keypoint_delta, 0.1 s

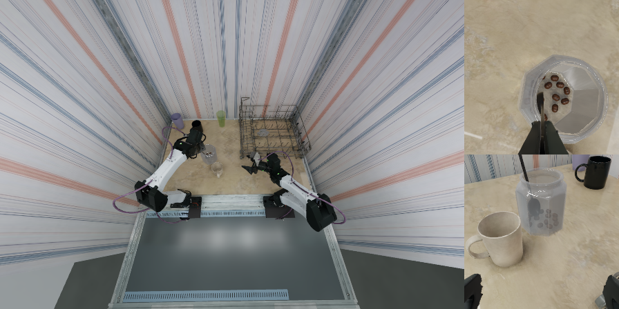R 82 776 388, -87 28 41, 43 1 90, 80. L -221 737 468, -5 83 56, 91 -19 37, 3. Camera 954, -1 87 49, 100 1 0

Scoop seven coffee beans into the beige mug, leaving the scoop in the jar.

R500500500498500496502501504 L487497503534499496540498507
